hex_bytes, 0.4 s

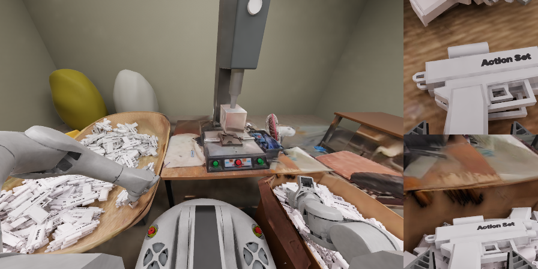R 470 534 389, 47 57 68, 88 -26 -39, 64. L -408 703 460, -52 82 24, 41 0 91, 72. Base. Camera 581, 1 49 87, 100 -1 0

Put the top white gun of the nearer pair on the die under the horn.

8AE85875283F84F8367457FC7F980080080080066B800800800
